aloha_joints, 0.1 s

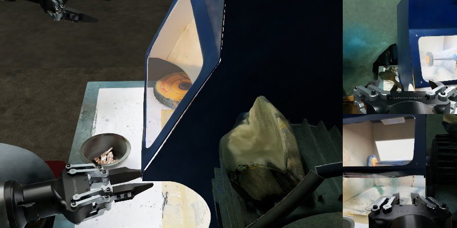R joints -83 57 -6 95 11 35 26, 385 -136 96, 97 25 0, 25 -97 0, 24. L joints 123 -80 -35 -134 -8 -7 3, 305 212 220, 96 -13 -24, -14 -99 -1, 103. Camera 413 -590 546, 2 81 -59, 100 -3 0
[2.147, -1.388, -0.610, -2.334, -0.147, -0.123, 0.059, 1.00, -1.457, 0.999, -0.097, 1.649, 0.188, 0.610, 0.460, 0.24]

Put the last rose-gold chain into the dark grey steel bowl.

[2.147, -1.388, -0.610, -2.334, -0.147, -0.123, 0.059, 1.00, -1.379, 1.115, -0.092, 1.589, 0.144, 0.567, 0.519, 0.25]
